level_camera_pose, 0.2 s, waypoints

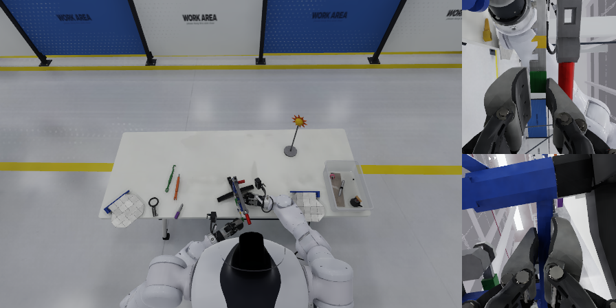R 1 1271 561, -96 7 26, 4 99 -12, 13. L 15 1209 404, 81 -1 59, 0 -100 -2, 14. Camera 1335, -2 84 55, 100 3 0
R500818390404507526504599488013 L504802351581499559500400498014

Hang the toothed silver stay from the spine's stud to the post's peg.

R500818390404507526504599488000 L504802351581499559500400498000
